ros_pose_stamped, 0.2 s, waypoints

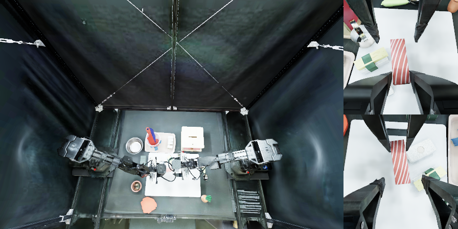R -44 -19 112, -6 66 -75, 100 9 -1, 56. L -56 44 103, 7 -65 -76, -100 -8 -2, 24. Camera -168 8 1127, 44 -1 -90, 2 -100 2
right_pose: {position: {x: -0.0441, y: -0.0187, z: 0.1123}, orientation: {x: -0.632, y: -0.688, z: -0.239, w: 0.265}}
right_gripper: {position: 0.0556}
left_pose: {position: {x: -0.0556, y: 0.0442, z: 0.1025}, orientation: {x: 0.688, y: -0.637, z: 0.263, w: 0.229}}
left_gripper: {position: 0.0241}

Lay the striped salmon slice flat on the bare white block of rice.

right_pose: {position: {x: -0.0455, y: -0.0167, z: 0.1183}, orientation: {x: -0.630, y: -0.687, z: -0.241, w: 0.270}}
right_gripper: {position: 0.0542}
left_pose: {position: {x: -0.0538, y: 0.0413, z: 0.1150}, orientation: {x: 0.688, y: -0.632, z: 0.269, w: 0.235}}
left_gripper: {position: 0.0000}
